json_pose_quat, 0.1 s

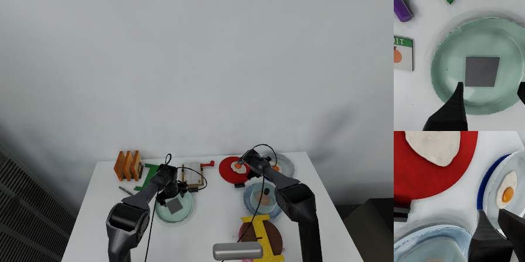R 476 -272 61, 23 -44 -87, 42 -76 50, 23. L 356 166 65, 0 0 -100, 47 -88 0, 77. Camera -101 59 959, 70 -2 -71, -5 -100 -2
{"right": {"position": [0.476, -0.272, 0.061], "rotation": [0.250, 0.936, 0.240, 0.057], "gripper": 0.023}, "left": {"position": [0.356, 0.166, 0.065], "rotation": [0.000, 0.970, 0.241, 0.002], "gripper": 0.077}}

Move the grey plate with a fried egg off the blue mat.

{"right": {"position": [0.482, -0.281, 0.049], "rotation": [0.253, 0.936, 0.237, 0.057], "gripper": 0.022}, "left": {"rotation": [0.000, 0.970, 0.242, 0.002], "gripper": 0.078}}
